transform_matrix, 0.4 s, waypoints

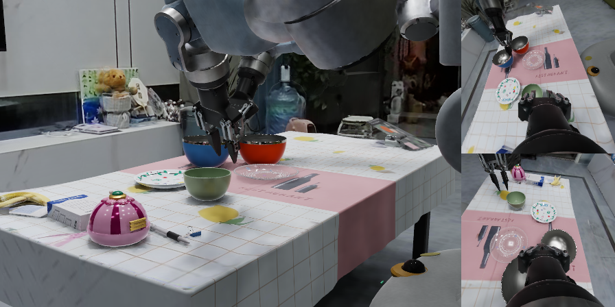R 609 -86 60, 6 50 -86, 100 3 9, 4. L 437 141 91, 19 -51 -84, -97 3 -24, 37. Camera -150 925 281, 58 -79 -19, -81 -59 0
right matrix: -0.072 0.996 0.058 0.609 0.866 0.033 0.499 -0.086 0.495 0.086 -0.864 0.060; gripper: 0.004
left matrix: -0.147 -0.971 0.187 0.437 -0.860 0.032 -0.510 0.141 0.489 -0.235 -0.840 0.091; gripper: 0.037

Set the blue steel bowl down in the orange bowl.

right matrix: -0.076 0.995 0.059 0.608 0.864 0.037 0.503 -0.084 0.498 0.089 -0.862 0.107; gripper: 0.000
left matrix: -0.149 -0.971 0.186 0.437 -0.859 0.034 -0.510 0.141 0.489 -0.236 -0.840 0.091; gripper: 0.036
